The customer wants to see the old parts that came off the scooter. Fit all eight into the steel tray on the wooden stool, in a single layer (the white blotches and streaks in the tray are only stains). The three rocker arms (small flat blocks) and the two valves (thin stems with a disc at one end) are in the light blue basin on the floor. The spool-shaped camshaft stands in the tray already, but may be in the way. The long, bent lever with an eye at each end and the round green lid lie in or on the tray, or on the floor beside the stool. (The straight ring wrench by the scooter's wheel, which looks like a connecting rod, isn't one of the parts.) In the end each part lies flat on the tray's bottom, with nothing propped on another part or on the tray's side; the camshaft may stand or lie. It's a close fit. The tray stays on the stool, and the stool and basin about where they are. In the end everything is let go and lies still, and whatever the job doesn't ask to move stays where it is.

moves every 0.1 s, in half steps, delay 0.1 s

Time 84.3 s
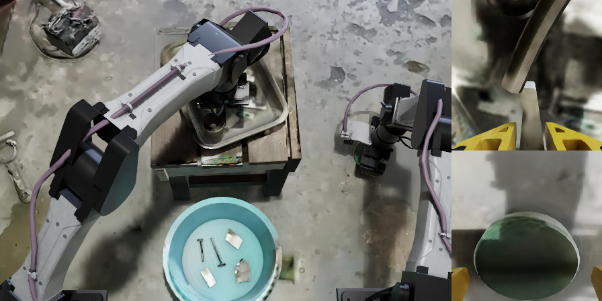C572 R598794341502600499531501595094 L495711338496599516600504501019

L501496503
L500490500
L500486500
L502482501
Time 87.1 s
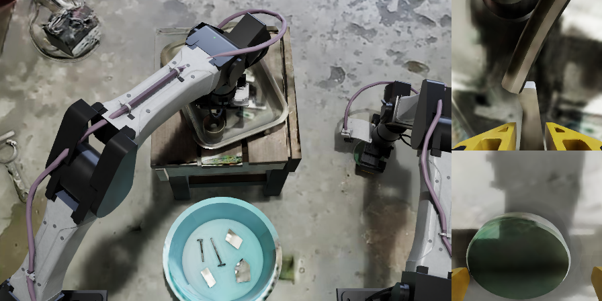C572 R598794343502600500531500595094 L496711339498598518600502501019

R497522484 L499520497
R498516489 L499520497
R497514490 L498518495
R497514490 L498516495
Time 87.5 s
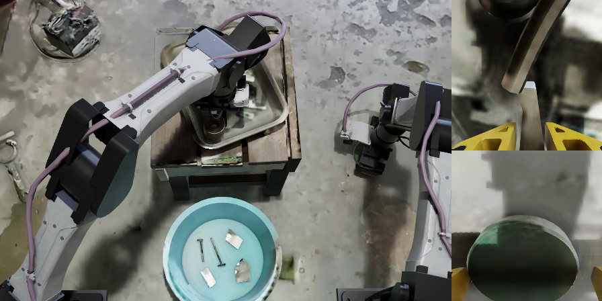C572 R598795342502600499531500595094 L496713339498598519600502501019

R497514490 L499512497
R497514490 L499510497
R499514491 L501510498
R497512490 L499510497
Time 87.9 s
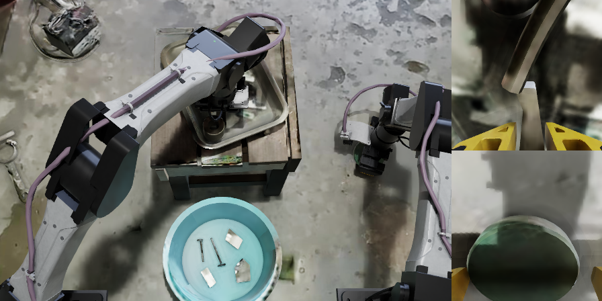C572 R598796341502600499531501595094 L495713339498598518600502501019

R498508493 L499510497
R499504497 L499510497
R499504497 L499510497
R499504497 L499510497
R499504497 L499510497
R499504497 L499510497
R499504497 L499510497
R499504497 L499510497
L499508497
L501508498
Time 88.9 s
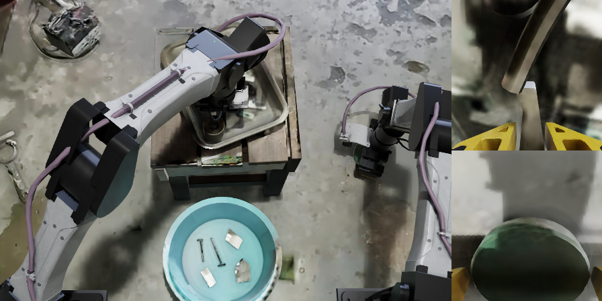C572 R598797340501600498531502595094 L495714338498598518600502501019

L501508498
L501508498
L501508498
L501508498
L501508498
L501508498
L501508498
L501508498
L500506500
L500508500
L500508500
R500500500500500500460 L500508500
R500500500500500500460 L500508500
R500500500500500500460 L500508500
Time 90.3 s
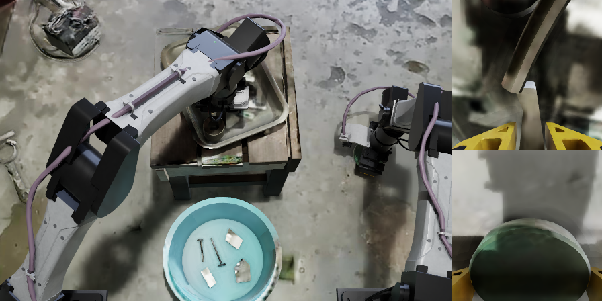C572 R598797340501600498531502595081 L495714338498598518600502501019

R500500500500500500460 L500506500
R500500500500500500460 L498506499
L498506499500500500514
L498506499500500500507
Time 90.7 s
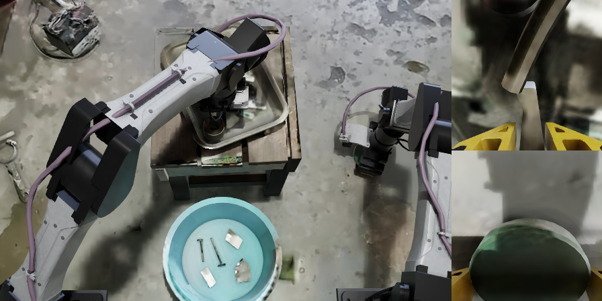C572 R598797340501600498531502595081 L496714339498598518600502501020

L499506497497500501505
L496506494
L496506494
L497506497
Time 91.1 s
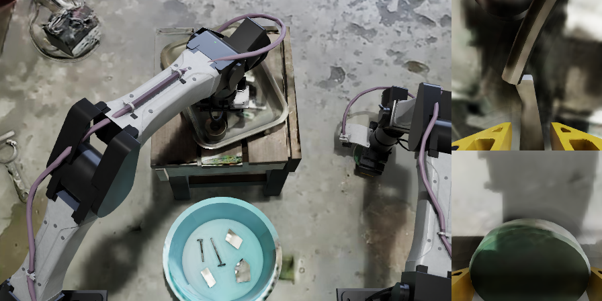C572 R598797340501600498531502595081 L496714339498598519600502501026

L497506497
R500482500 L497506497
R500466500 L497506497
R500436500 L499498497500500500500
R502408507 L502490501
R505386521 L501482503503500497500
R505374534509500499490 L503472503504500495500
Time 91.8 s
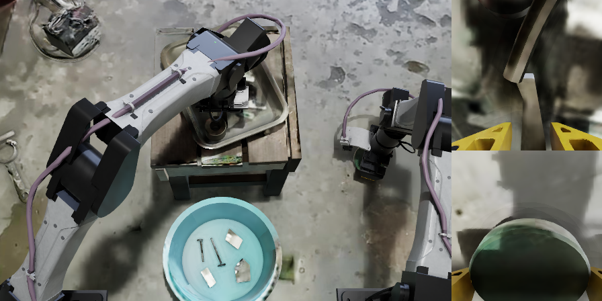C572 R597792337501600494531506595081 L496714339498598518600502501026

R502374530509500499490 L505464504506500496500
R499380521506500500490 L506456506506500494500
R497408514 L506454506507500492500
R491408512 L507442509510500491500
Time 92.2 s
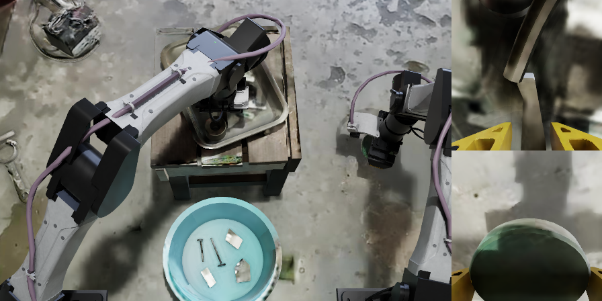C572 R598776340501600496531504595081 L496714339498598518600502501026

R487402508 L507432509512500490500
R484388509 L509424510513500488500
R489404519509500499490 L507432509512500490500
R487384519509500499490 L504422489507498492500
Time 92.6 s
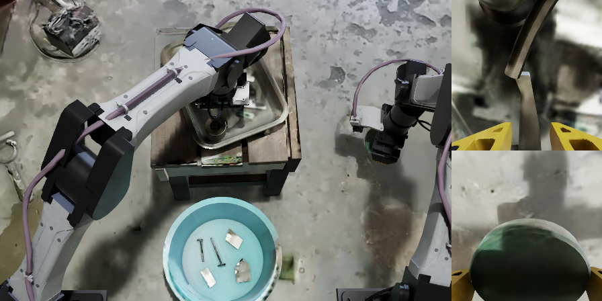C572 R596765340501600495530505595081 L496709339500598521600499501026

R483366507 L500408470504494495500
R480360508 L500414447504492495500
R482366519511502500490 L504424437506492494500
R484380514508502501490 L496446422504490495500
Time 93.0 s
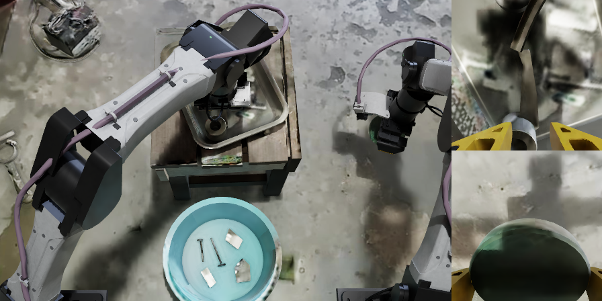C572 R594748340501600494529505596081 L496701334500598521600499503026

R488412509506502500490 L494468440503490497500
R487410512508502501490 L490478439501490498492
R485398518510502502490 L487478436503490497492
R485380524513502500490 L488476421503490497500
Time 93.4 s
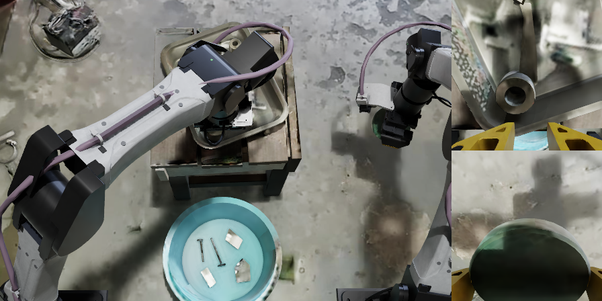C572 R592737338500600491529508595081 L496698322499598520600499506020

R488392534517502500490 L494472440503492497500
R483394530517502500490 L494474440503490497500
R478394520512502502490 L487480436501488498500
R471386515510502502490 L484484420501488498500
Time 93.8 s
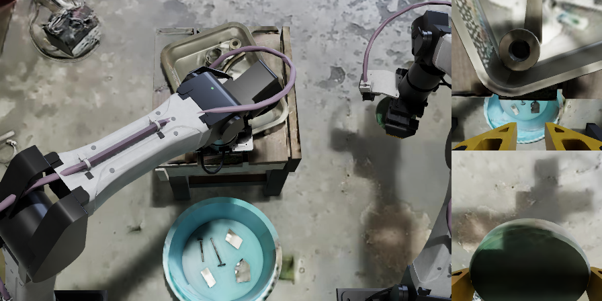C572 R590725340501600492529507596081 L496696311499598520600500508019

R477400523515502501490 L490480439503490497500
R468400524516504502490 L490486441503490497500
R458402517512504502490 L487494436503488497500
R448394513512504502490 L486500422501486498500
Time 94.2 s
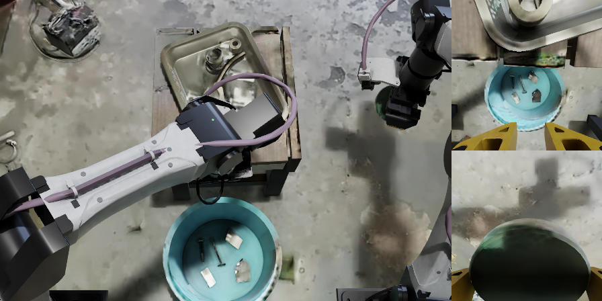C572 R586713340501600492528508596081 L495696299497598519599500511019

R457408518514502503490 L490496441501488496500
R449414518516504504490 L489506447501486496500
R438420512514504503490 L488518445501486496500
R423418506511504504490 L485530431500486500500
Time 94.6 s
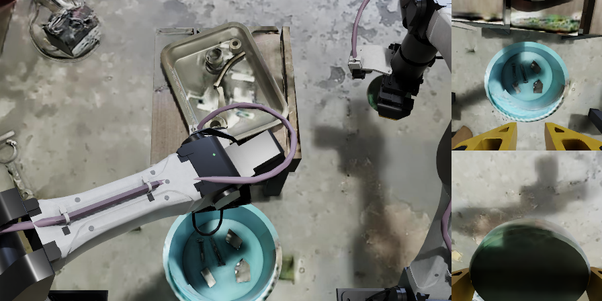C572 R579704341501600492528507596081 L494698288497598519599500515019

R437424509511504504490 L488520447501488498500
R436432511513506505490 L487530459501486498500
R429440508513508505490 L489542466501486496500
R414444503511506504490 L485558458500486500500
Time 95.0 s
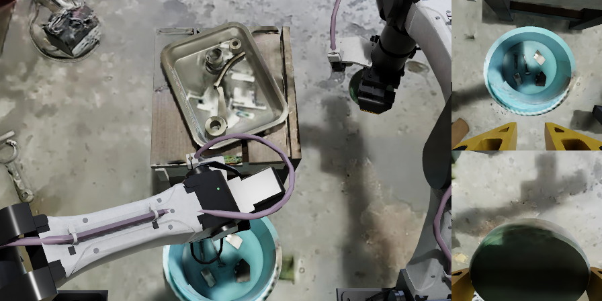C572 R568699342501600492527507596081 L494704279496598518598501519019

R429450502509506503490 L484544467499488502500
R431460503509506505490 L485554477499488504500
R427470501507508505490 L486570486497488503500
R415476501505506504490 L479590482495488507500
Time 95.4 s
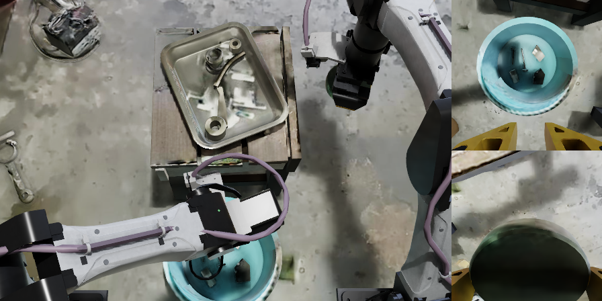C572 R556694342501600495527504596081 L494712275498598518597498524019

R428484499502506505490 L476572483495492509500
R429496497501506504490 L479570486495492507500
R427500495499508504490 L486574493496492505500
R416500497501506504490 L481590493495492507500
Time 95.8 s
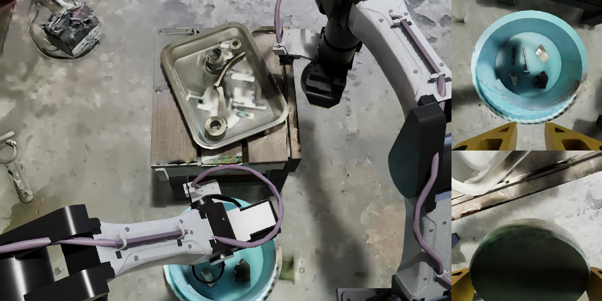C572 R544693342501600497526503596081 L494723274496598518596499528019

R429496496501506504490 L476572491495494509500
R429496496501506504490 L476572491495494507500
R427496497499508504490 L482576496496492505500
R413498498499506504490 L479590494494492506500
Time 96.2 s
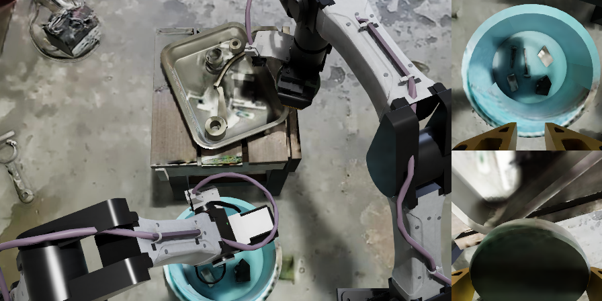C572 R532693342500600497526503596081 L494735274495598517595499531018

R431500496499506504490 L471570492493492508500
R439502497501506504490 L475568493493492508500
R446502497501506504490 L482574496494492504500
R437502498501506504490 L482590496494490504500
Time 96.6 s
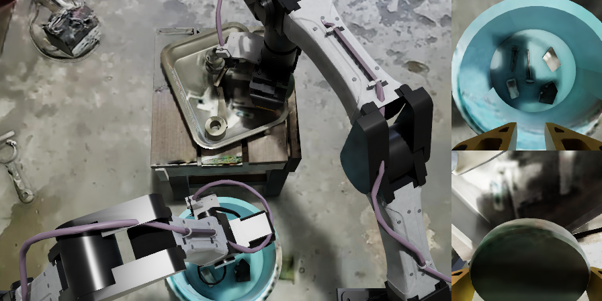C572 R521694342500600497526503596081 L493747273493598516594502533018

R449504494 L486564497494492504500
R462514493500504500490 L492560499495492502500
R475520493 L506566506496490499500
R478524496503504499490 L506580506494490498500
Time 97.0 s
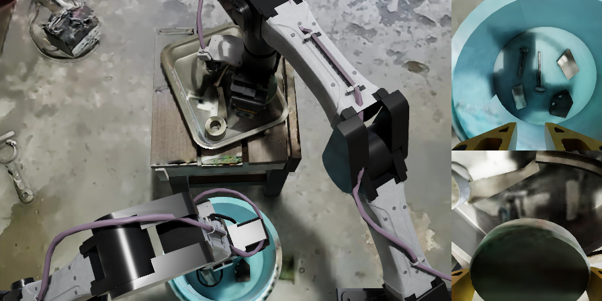C572 R513697341500600497527503596081 L490759272489598515593505535018

R483526494 L499580504496490501500
R493526491499504496490 L501570504498492499500
R502522490498504493490 L507556505499494497500
R501514496502504494490 L507540505499494497500
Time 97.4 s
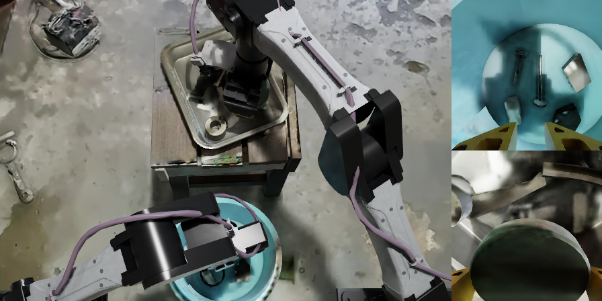C572 R510700341500600497527503596081 L490772273488598514592505538018

R503514497 L505534504501496498500
R504510495 L507530505
R504506495 L505528504501496498500
R504504495 L502524505
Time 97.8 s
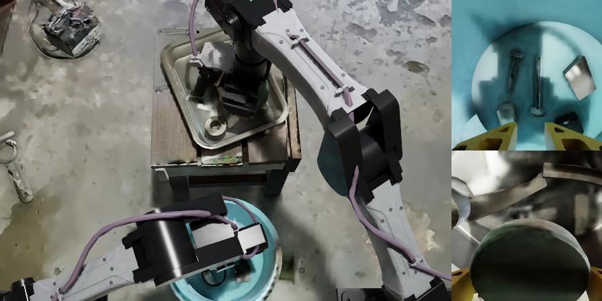C572 R510701341501600498528502596081 L491778273489598514592505539018

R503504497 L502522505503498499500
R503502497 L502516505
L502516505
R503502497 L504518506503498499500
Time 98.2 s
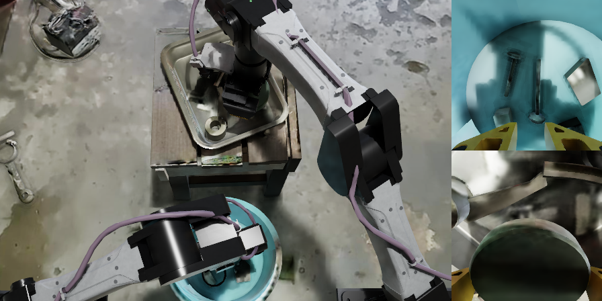C572 R510701341501600498528502596081 L491781273489598515592504540018

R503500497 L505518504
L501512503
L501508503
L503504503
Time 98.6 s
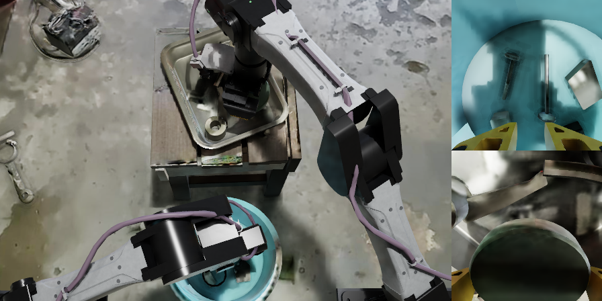C572 R511702341501600497528502596081 L491782273489598515591504541018

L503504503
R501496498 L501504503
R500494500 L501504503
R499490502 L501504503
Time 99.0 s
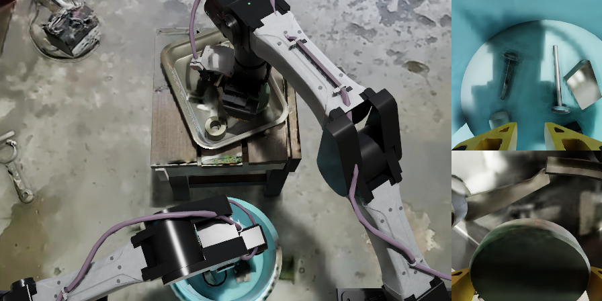C572 R511703340503600497529502596081 L492782273490598515591503541018

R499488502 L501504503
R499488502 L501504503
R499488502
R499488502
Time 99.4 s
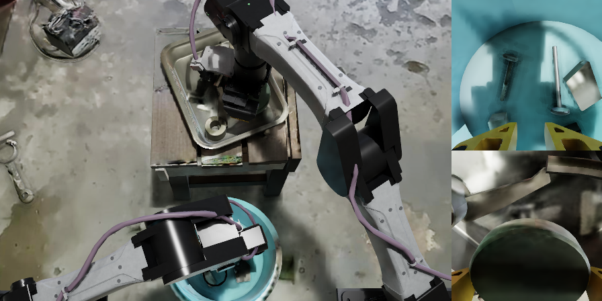C572 R511703340503600497529502596081 L492783273490598515591503541018

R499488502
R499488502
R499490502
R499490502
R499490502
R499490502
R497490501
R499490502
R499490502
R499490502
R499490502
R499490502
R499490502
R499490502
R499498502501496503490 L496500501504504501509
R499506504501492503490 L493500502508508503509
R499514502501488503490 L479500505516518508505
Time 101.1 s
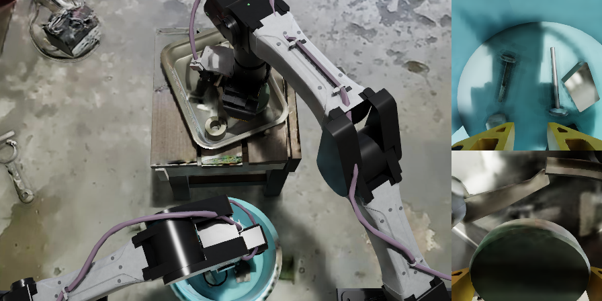C572 R511703340503600497529502596081 L492783274490598517591502541024

R501516503500484500490 L462500505522528516500
R504516501500484500490 L445500505527536525500
R501514503500484500490 L438502507530538530500
R503510499500488500490 L441506510528536529500
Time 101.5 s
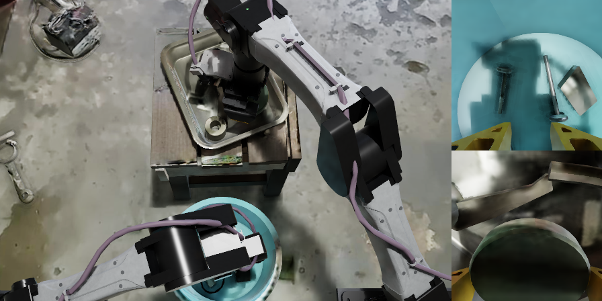C572 R510707341502600498524502597081 L491783275490595529595501530027

R502504501500492500490 L447510512526532527500
R504500499500494500490 L456518510518522521500
R502496501 L464522506509514516500
R502496501 L473522503504510512500
